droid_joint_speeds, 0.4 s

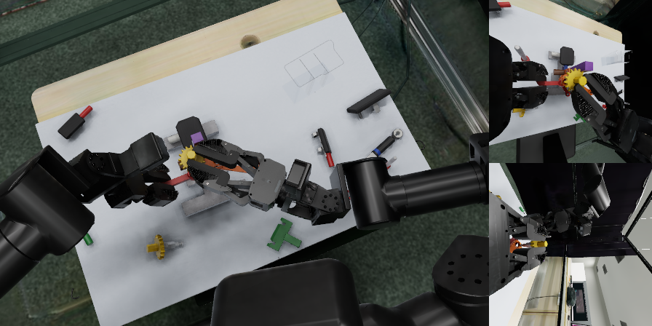R joints -46 -62 87 -134 -46 -14 -31, 394 15 209, 70 71 1, 71 -70 -5, 16. L joints -87 56 -85 -123 50 56 -42, 395 87 121, 0 -48 -88, -100 -1 1, 12. Camera 131 40 1046, 25 -12 -96, -39 -92 1

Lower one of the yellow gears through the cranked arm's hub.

[0.03, 0.03, 0.01, 0.06, 0.04, -0.04, 0.01, 1.00, 0.01, -0.05, 0.00, 0.04, 0.00, 0.00, 0.01, 1.00]
